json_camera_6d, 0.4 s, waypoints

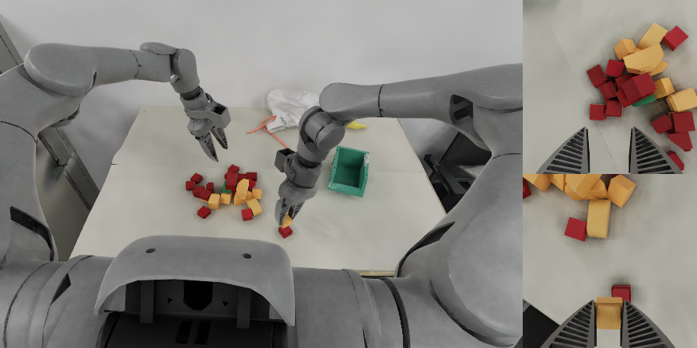R 69 132 879, -17 69 70, 85 -26 47, 31. L -141 -74 1003, 21 61 76, -46 75 -48, 51. Camera 821, 3 -67 -74
{"right": {"position": [0.069, 0.132, 0.879], "rotation": [-0.503, -0.675, 0.539, 0.846, -0.259, 0.466], "gripper": 0.031}, "left": {"position": [-0.141, -0.074, 1.003], "rotation": [0.865, 0.248, -0.437, -0.456, 0.752, -0.475], "gripper": 0.051}}

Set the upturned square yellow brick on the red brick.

{"right": {"position": [0.071, 0.135, 0.889], "rotation": [-0.530, -0.650, 0.545, 0.843, -0.333, 0.423], "gripper": 0.000}, "left": {"position": [-0.144, -0.078, 1.014], "rotation": [0.867, 0.327, -0.375, -0.484, 0.732, -0.479], "gripper": 0.052}}
